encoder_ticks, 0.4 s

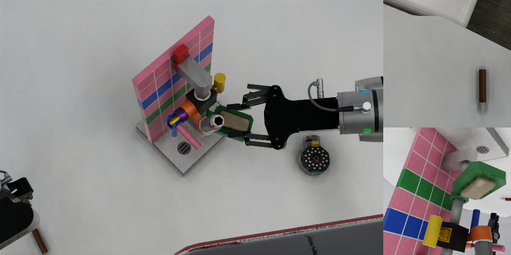R joints 15 100 -103 -61 117 69 58, 329 -49 222, 19 93 -30, -96 12 -26, 32. L joints -43 -70 155 80 -77 -51 116, 291 315 79, 2 -1 -100, -43 90 -2, 22. Camera 100 55 831, 35 -6 -93, -16 -99 0
2222,3188,878,1355,3377,2831,2705,32,1554,1251,3813,2960,1171,1473,3370,22

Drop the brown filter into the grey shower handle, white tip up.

2222,3188,878,1355,3377,2831,2705,33,1552,1247,3815,2943,1158,1467,3402,23
